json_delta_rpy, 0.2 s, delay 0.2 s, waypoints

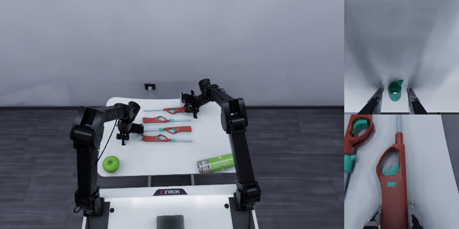R 497 -93 14, 0 72 -69, 100 0 1, 30. L 353 243 14, 0 34 -94, -100 -2 -1, 26. Camera -96 -13 996, 50 -1 -87, -4 -100 -1

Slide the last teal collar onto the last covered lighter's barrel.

{"right": {"position": {"x": -0.1, "y": 0.0, "z": 0.0}, "rotation": {"roll": -0.5, "pitch": 0.3, "yaw": -0.2}, "grip": 0.18}, "left": {"position": {"x": -0.5, "y": 1.2, "z": 8.9}, "rotation": {"roll": 0.2, "pitch": -0.1, "yaw": -0.1}, "grip": 0.31}}
